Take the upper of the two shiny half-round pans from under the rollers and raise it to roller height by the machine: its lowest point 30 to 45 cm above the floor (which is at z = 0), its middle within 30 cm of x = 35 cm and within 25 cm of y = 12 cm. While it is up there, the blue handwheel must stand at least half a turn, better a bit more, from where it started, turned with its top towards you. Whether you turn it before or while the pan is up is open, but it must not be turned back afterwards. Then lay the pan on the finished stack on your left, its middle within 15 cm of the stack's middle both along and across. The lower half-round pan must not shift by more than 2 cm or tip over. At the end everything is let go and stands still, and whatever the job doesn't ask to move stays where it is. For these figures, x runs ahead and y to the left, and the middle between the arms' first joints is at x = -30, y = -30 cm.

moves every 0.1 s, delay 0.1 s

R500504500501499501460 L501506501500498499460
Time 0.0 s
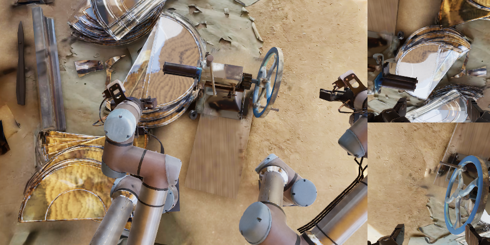C579 R640728331497587550400500493087 L459727322499587549400501496088

R500507500502498502460 L502512503499496498460
R499517500504494504460 L504528507499489496460
R499526501506491506490 L506542510498484493490
R499540501509487509473 L510563515497476490460
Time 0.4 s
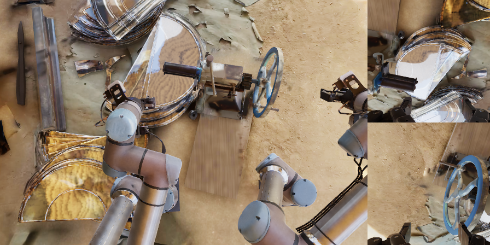C579 R640729331495586551400499491064 L459730322498587549400502492068

R498550501511484512488 L512580519496470487467
R498559501514481514500 L515594522496465485480
R498564502515479516500 L516603523495461484480
R498567502517478516500 L516608524495459483490
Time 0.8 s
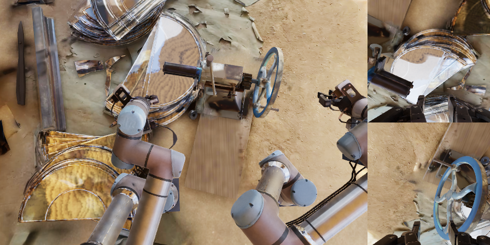C579 R640741331480581556403491478044 L462747327496589546405512470034

R498568502517478517500 L517611524495458483500
R499569502517478517500 L517612524495458483500
R499569501517478517500 L517613524495458483500
R498569501517478517500 L517613524495458482500
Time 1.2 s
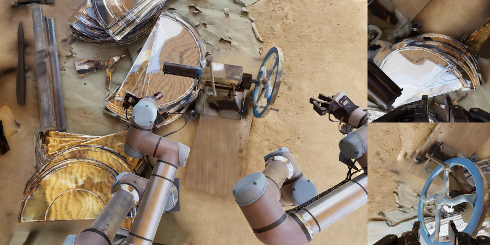C579 R639757332458569559411482458044 L466773333494591540424522439028

R498569500518478518500 L517613523495457482500
R498569500518478518500 L517613523495457482500
R497570500517478518500 L517612523494457482500
R497570500517478518500 L517612523494457482500
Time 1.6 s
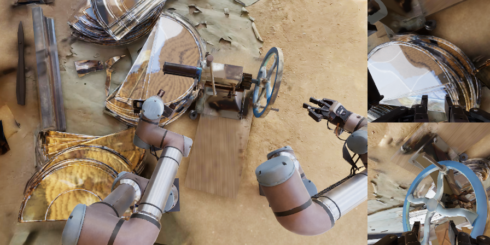C579 R639774332438553558424477440044 L470801339495594535454528416028

R497570500517478517500 L517612524494458482500
R497570499517477517500 L517611524495460483500
R497570499517477517500 L516610524495462484500
R498570499517477517500 L516606523496467486500
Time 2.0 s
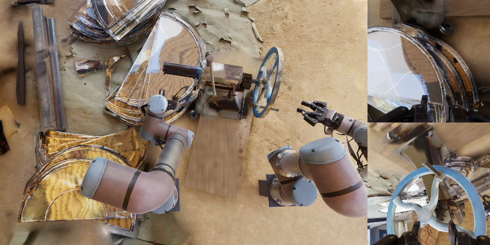C579 R639791332421535551440476423044 L475827345498596529490528405028

R498571499517477517500 L516602524497471488500
R498571499516477517500 L516597523497476490500
R498570499516478517500 L516593523498481492500
R498563499514480516500 L514582521498485494500
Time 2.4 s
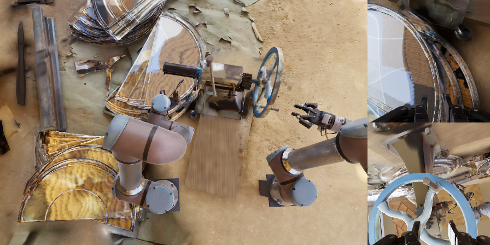C579 R638808332409517537460481411044 L479852351501597526517525405028

R498557499513482514500 L512573519499488495500
R498545499510486511500 L510556515499491497500
R499534499508489508500 L508543511499494497500
R499522499505493505500 L505528507499496498500
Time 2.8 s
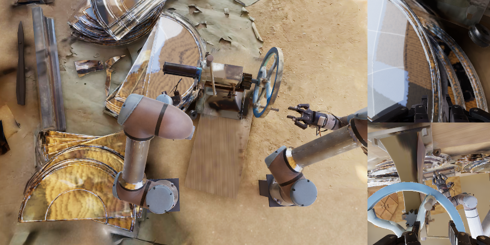C579 R638821332403502524476487404044 L481869356503597525528523407028

R499513499503496503500 L503517504
R500507499502498502500 L502509502
R500504500 L501504501
L500502501
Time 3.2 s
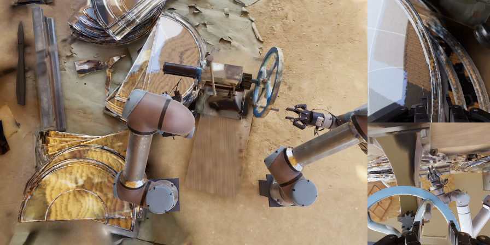C579 R638825331402498520481489402044 L482874357503597524531522407028

hold
hold
hold
hold
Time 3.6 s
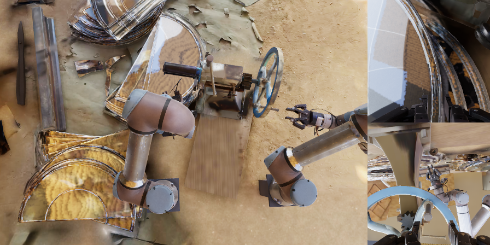C579 R638826331402498519481490402044 L483875357503597524531522407028

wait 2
L501500500
L501501500
L502502500500501500500
L503502500
L503503501
L504503501
L504504501501501500500
L504504501
L503504501
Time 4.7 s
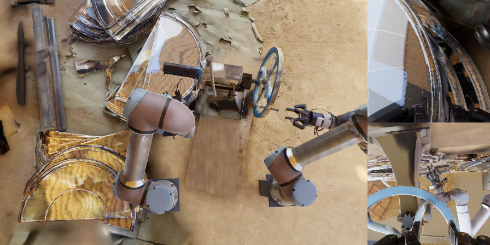C579 R638826331402498519481490402044 L483876358504597524530522407028

L502504500500501501500
L502504500
L502504500
L502504500500502500500
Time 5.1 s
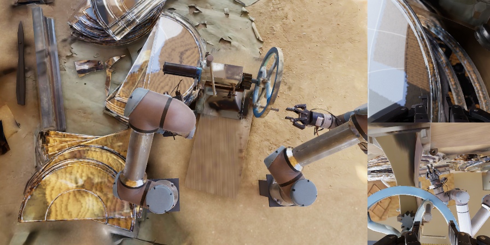C579 R638826331402498519481490402044 L484876358504597525530523407028

L502504500
L502505500
L502504500
L501504500
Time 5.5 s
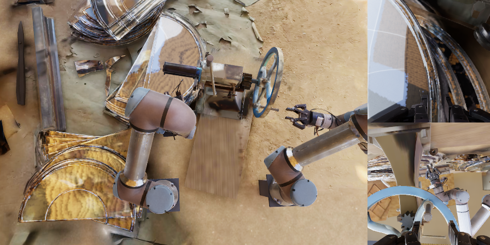C579 R638826331402498519481490402044 L484877358504597525528523407028

L501504500
L501505500
L501504500
L501504500
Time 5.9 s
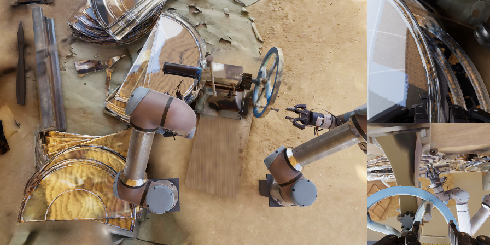C579 R638826331402498519481490402044 L484878358504597525528523407028

L501504500
L501503500
L500504500
L500504500
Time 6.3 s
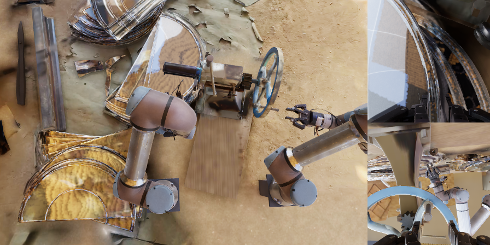C579 R638826331402498519481490402044 L484879358504597525528523407028

L500503500
L500503500
L500504500
L500503500
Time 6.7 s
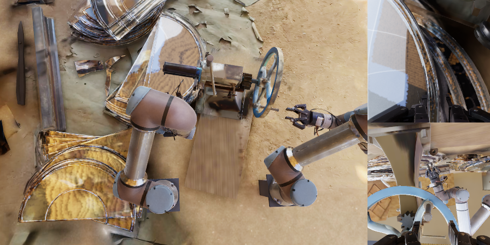C579 R638826331402498519481490402044 L484880358504597525528523407028

L500504500
L500504500
L500503500
L500500500
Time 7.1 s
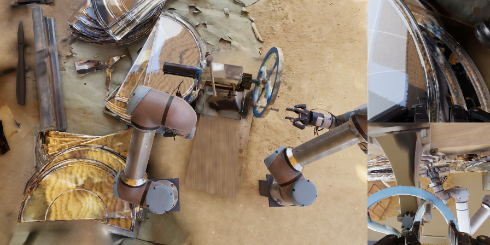C579 R638826331402498519481490402044 L484880358504597525528523407028

hold
L500499499
L500498499
L500497499
L500496499
L500497500
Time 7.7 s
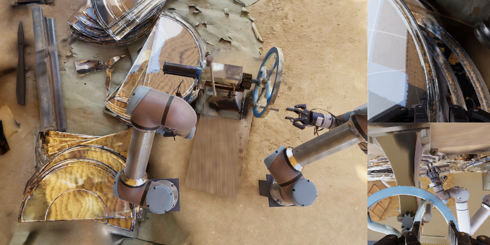C579 R638826331402498519481490402044 L484880358504597525528522407028

L500497500
R496501501 L500498500500500500473
R492502503502500499500 L500498500500500500473
R483504507504500499500 L500497501500500500473
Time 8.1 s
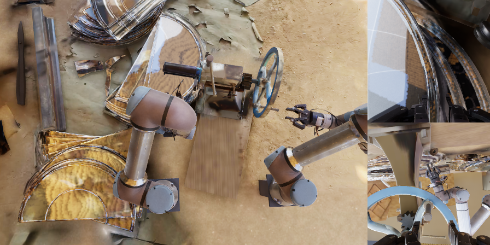C579 R638826332402498519481490402044 L484879358504597525528522407028

R475506511506500498500 L500497501
R468506513506501498500 L500493500500500500485
R463506513505501499500 L500490499501500500493
R462504512504501499481 L500490490501500500493
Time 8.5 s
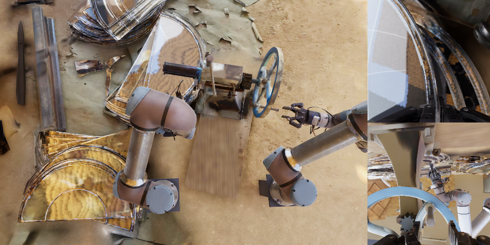C579 R633827334402498520480494402044 L484878358504597524528522407008

R461502510502500499481 L499492481501500500493
R468501508501500500481 L499495470
R474500506 L498498461
R483500504 L498501461
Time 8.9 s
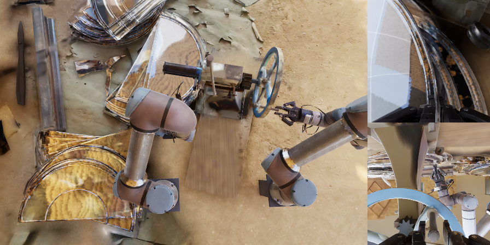C579 R624828336402498520480496402027 L484877354504597525528523407008

R490500502 L498504464
R494500501 L499504475
R497499500 L499505483
L499505491502500500493
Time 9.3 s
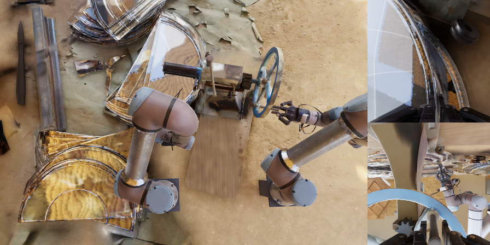C579 R621828337402498520480496402025 L484877345504597525528523407008

L499504495504501500493
L499505498512503501537
L499506500520505502537
L499507502529508503537
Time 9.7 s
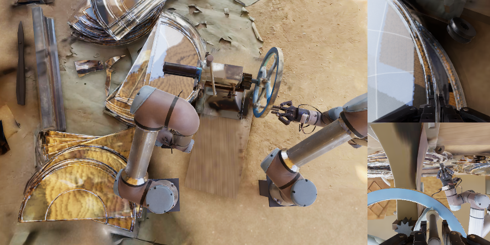C579 R621828337402498520480496402025 L483878344504596529527527408008

L499508504537509503536
L499508506541510504525
L499508508544511504511
L500508512545511504500
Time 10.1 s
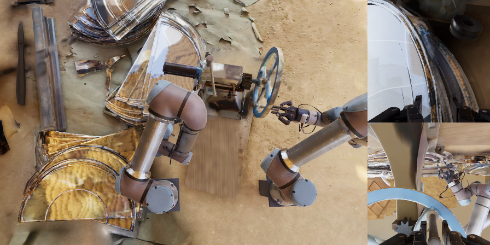C579 R621828337402498520480496402025 L484880346505584554520552417045

L501508516545511503500
L503508521542510503500
L504508524538509503500
L505507523530506502500
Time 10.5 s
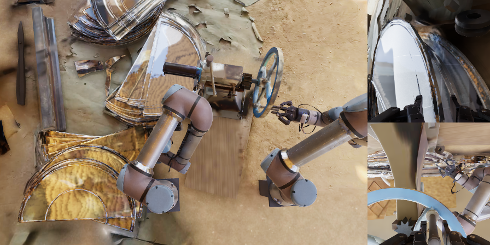C579 R621828337402498520480496402025 L485882350509559580511579440044

L505506521523505502500
L504504515514503501500
L502502509508502501500
L500498505506501500460
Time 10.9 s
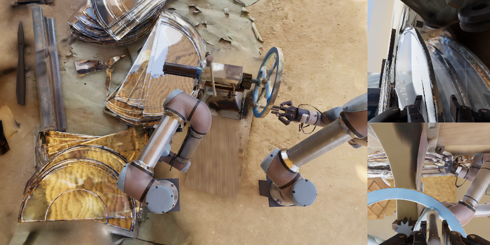C579 R621828337402498520480496402025 L486883356513541590507590458044

L500494502505500500460
L500494501504500500460
L500495500
L500498499501500500469
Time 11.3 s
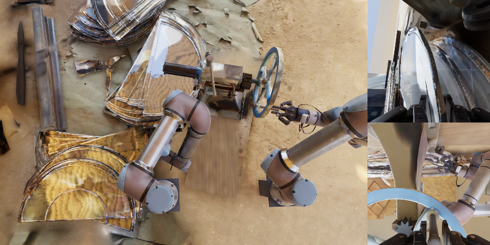C579 R621828337402498520480496402025 L486881357513537592507592462029

L500500499500500500473
L500501499500500500474
L500501499500500500474
hold
L500502499
L500502499
L500502499
hold
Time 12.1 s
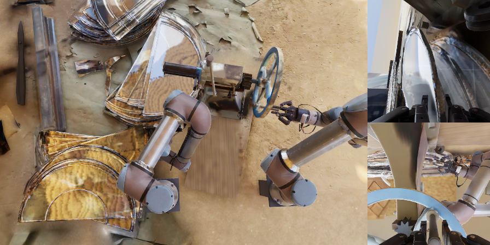C579 R621828337402498520480496402025 L486881357513536592508593463026

hold
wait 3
R501503503502500499500 L500496500
R502505506504500499500 L500492500502500500490
R503510515510500497500 L499481500505500500490
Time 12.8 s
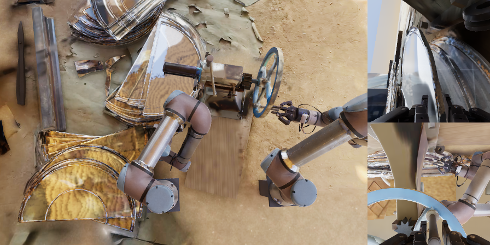C579 R621828337402498520480496402025 L486881356513536592507593463027

R504514523515500497500 L499470500508500499490
R507518537523500495500 L499455500511501499490
R510521550529501494500 L498443500514501498476
R513517564536501493500 L497433498514503498479
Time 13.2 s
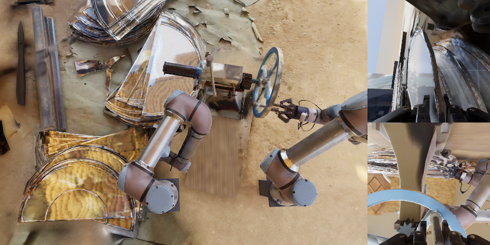C579 R622831342402498519481508402025 L486876356513532594507594467020

R515513575540502492500 L496426497514505498482
R516503581543501491500 L494422496513507499486
R516494583545501490500 L493420496512509501490
R516480582546501490500 L489421497513508503490
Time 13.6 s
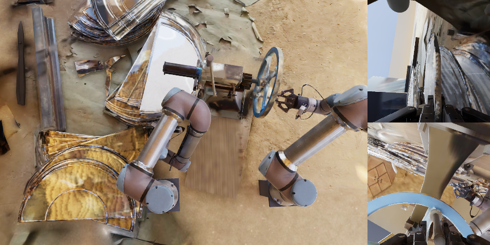C579 R625834358402498520481540410025 L485860355517521596507597477010

R516469580547501490500 L486422498513507504490
R515456574547501490500 L475429499514503505490
R514446568547501490500 L465436501514498506490
R512436557547501490500 L448448502512492505490
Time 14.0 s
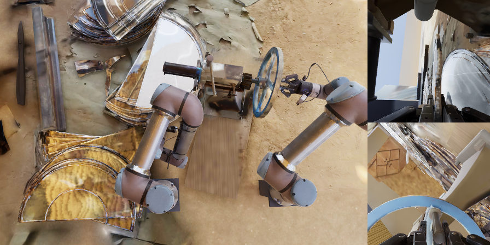C579 R629828377402498520485572432025 L482843355522513597503599486011

R510428549547501490500 L434457502510487505490
R508420536547501490500 L419467502508482503490
R506414526547501490500 L408473501506478502490
R503412511547501490500 L401477501504476501490
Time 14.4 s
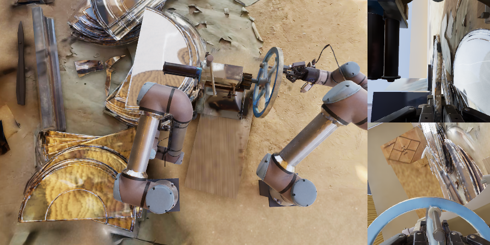C579 R632812389402498520491593465025 L468833355513506599500600494011

R501410500548501490500 L397480501503475501490
R497412486548501490500 L403474500502476500490
R495414475548501490500 L410467500501477500490
R493421461547501490500 L426452500500480500490
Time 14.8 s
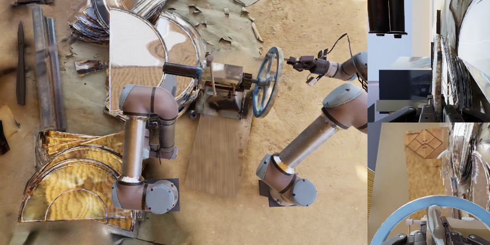C579 R633791391402498520499600504025 L444829355493504600500600496011

R490427451547501490500 L439439499499483500490
R489438443545501490500 L457424499498487499490
R487448438543501491500 L470413498498489499490
R488461442538501492500 L480415498498492499490
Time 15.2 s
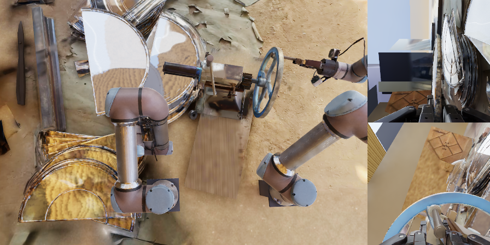C579 R631774380402498521507591542025 L429816356479506598501600494011

R488471446533500493500 L486419497498494499490
R490481457525500495500 L491435497498496499490
R492487467519500496500 L494448497499497499490
R495492479512500497500 L496465498
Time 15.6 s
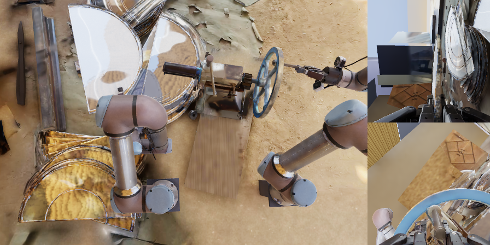C579 R628766367402498520512575565025 L425798356474509596502600491011

R497495487507500498500 L498477498
R498497493504500499500 L498486499
R499498496 L499491499
R499499498 L499493499
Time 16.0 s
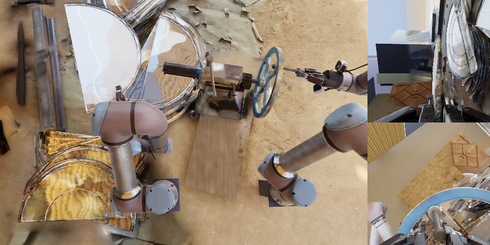C579 R628765363402498520513570571025 L425793355473510596502599490011

L499494499
L499495499
L499496500
L499498500
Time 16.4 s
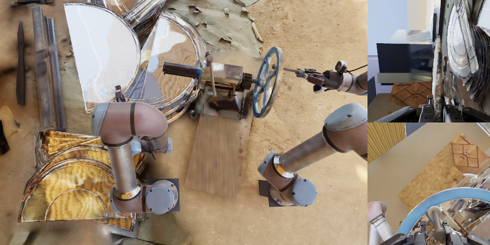C579 R627765363402498520513569571025 L425792355472509596503600491011

hold
hold
hold
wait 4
R500500501500500500525 L498500499498497500490
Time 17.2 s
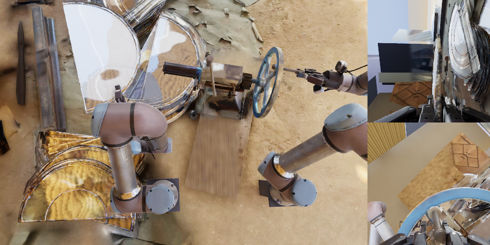C579 R627764363402498520513569571025 L425791355472509596503600492011

R501500500500500500525 L495499497498495499490
R502500500500500500525 L487495493495488498490
R504500500500500500524 L480491490494482496490
R511501498500500500509 L472487486492474494490
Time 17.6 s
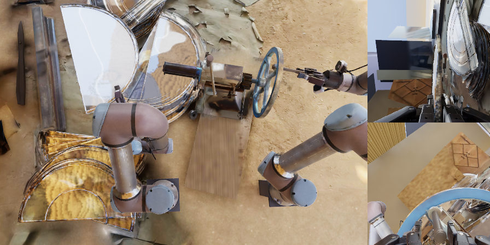C579 R627764363402498520513569571046 L423791355468511594504599490011

R519501496 L466485483490469493490
R532502493 L462483480489465492490
R542502491 L460481478489463492490
R548502490 L460481476489462492490
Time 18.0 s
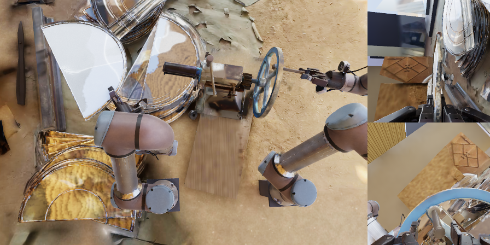C579 R631764362402498520513569571050 L416788352448521583513598484011

R550502489 L460481474489461492490
R542502491 L461483471490461493490
R534501492 L462485468492461494490
R523501495 L464489463494461495490
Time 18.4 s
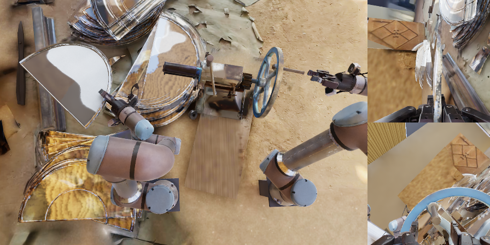C579 R642765360402498520513569571050 L406785346427533560527594480011

R514501497 L466493458496461497490
R508501498 L467496455498460497490
R504501499 L466499451499460498490
R503501499 L467501449499459499490
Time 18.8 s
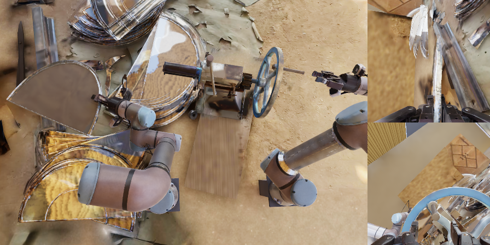C579 R646765359402498520513569571050 L399784338415539535536592485011

L467503446499457499490
L472511443499456502490
L476517439499455504490
L483528436499454507490
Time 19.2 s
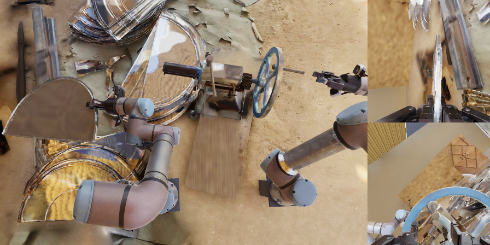C579 R647765359402498520513569571050 L393786329409541510541591495011

L490537433498454510490
L496546431498454513490
L501550430497454515490
L505553432496456516490
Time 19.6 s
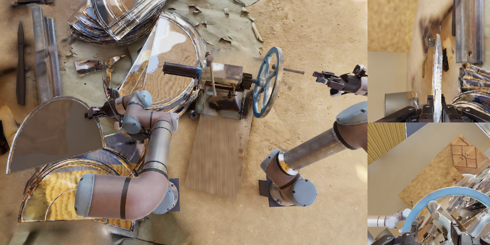C579 R647765359402498520513569571050 L390794317410538480537593507011

L507555436496459516490
L509557444495464515490
L511561450495469514490
L513567458495474513490
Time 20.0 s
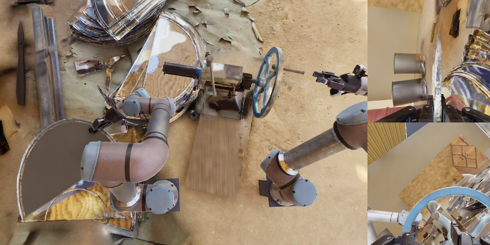C579 R647765359402498520513569571050 L391808302419526448521597515011

L515573462495479512490
L516577467494482511490
L517580469494484510490
L515579473496487508490
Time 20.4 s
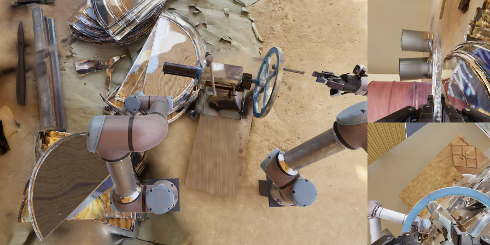C579 R647765359402498520513569571050 L395825293428516432509599514011

L514576476497488506490
L510570482500492502490
L507565487502494500490
L504559491504496497490
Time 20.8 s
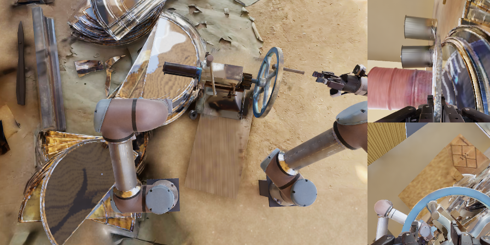C579 R647765359402498520513569571050 L398844287435511425502599513011

L502555495506498495490
L501551497509499493518
L501548498511499493518
L501543498512499492518
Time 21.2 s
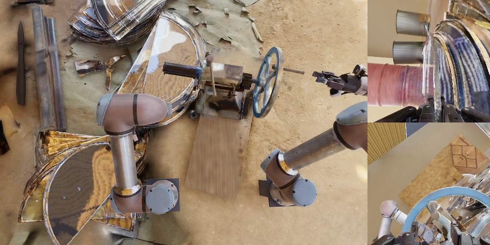C579 R647765359402498520513569571050 L399857286437517424505598518011

L501539499513499493517
L503530502510500494511
L506523506508500495500
L513514514505500497500
